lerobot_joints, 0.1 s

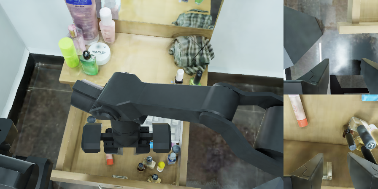R joints 10 127 90 -57 -8 63, 101 -4 -7, -16 -3 -99, 14 -99 0, 25. L joints -30 72 51 -71 -8 -97, 2 201 100, 14 1 -99, 1 -100 -1, 32. Camera -75 -60 684, 43 6 -90, 14 -99 0
{"right_j1.pos": 9.7, "right_j2.pos": 126.5, "right_j3.pos": 89.7, "right_j4.pos": -57.4, "right_j5.pos": -8.1, "right_j6.pos": 62.9, "right_grip.pos": 29, "left_j1.pos": -30.2, "left_j2.pos": 71.5, "left_j3.pos": 51.0, "left_j4.pos": -71.2, "left_j5.pos": -7.7, "left_j6.pos": -96.8, "left_grip.pos": 37}

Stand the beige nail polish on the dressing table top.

{"right_j1.pos": 9.7, "right_j2.pos": 126.5, "right_j3.pos": 89.8, "right_j4.pos": -57.4, "right_j5.pos": -8.0, "right_j6.pos": 62.9, "right_grip.pos": 30, "left_j1.pos": -30.2, "left_j2.pos": 71.5, "left_j3.pos": 51.0, "left_j4.pos": -71.2, "left_j5.pos": -7.7, "left_j6.pos": -96.8, "left_grip.pos": 39}
